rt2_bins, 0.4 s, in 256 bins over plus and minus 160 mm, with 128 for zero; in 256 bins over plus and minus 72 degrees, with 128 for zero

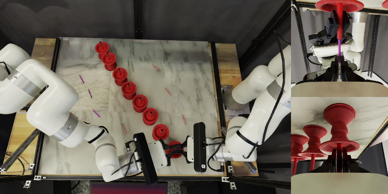R -268 -193 95, 5 79 -62, -100 7 1, 11. L -270 -181 177, 31 -95 0, 95 31 0, 3. Camera -341 -27 947, 35 -3 -94, 1 -100 3

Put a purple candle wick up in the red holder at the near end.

0 128 128 128 128 128 128 229 128 128 125 128 128 128 255
